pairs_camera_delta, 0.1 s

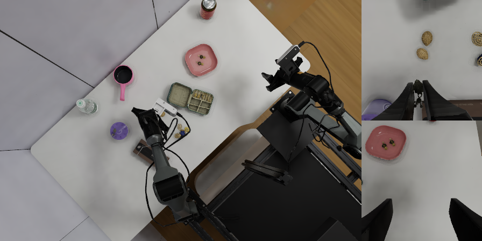R 343 -196 1221, -44 -40 80, 73 -68 5, 68. L -120 -3 1340, -3 2 100, 86 51 2, 12. Camera 1436, 0 -6 -100

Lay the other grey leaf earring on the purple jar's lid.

R: position x=+0 y=+0 z=+0 rotation rx=+0.0 ry=+0.0 rz=+0.0 grip=+1 | L: position x=-71 y=+18 z=-8 rotation rx=+0.1 ry=+0.0 rz=-16.2 grip=-7
